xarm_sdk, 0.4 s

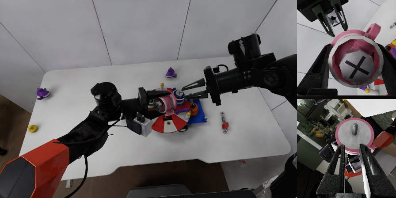R 313 -77 301, 9 87 -49, -71 -29 -64, 18. L 297 -8 279, 12 -99 -6, -44 0 -90, 57. Camera 73 61 688, 51 -5 -86, -9 -100 0
right.set_servo_cartesian([313.3, -76.7, 300.9, -127.2, 36.2, -30.0])
right.set_gripper_position(157)
left.set_servo_cartesian([297.3, -8.5, 279.0, -93.6, -25.7, -171.8])
left.set_gripper_position(509)

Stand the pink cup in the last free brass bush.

right.set_servo_cartesian([337.6, -115.1, 304.4, -119.4, 25.7, -28.2])
right.set_gripper_position(159)
left.set_servo_cartesian([300.8, -14.5, 262.2, -100.8, -34.5, -160.1])
left.set_gripper_position(372)
